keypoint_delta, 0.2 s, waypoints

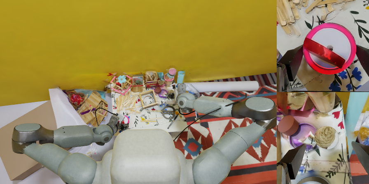R 228 1199 509, -6 85 52, 99 0 11, 75. L -119 1243 326, 28 84 46, 86 0 -51, 75. Camera 1287, -1 92 40, 100 2 0

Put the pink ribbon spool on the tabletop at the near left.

R498525511495499499504499500 L500514499465501521535501479
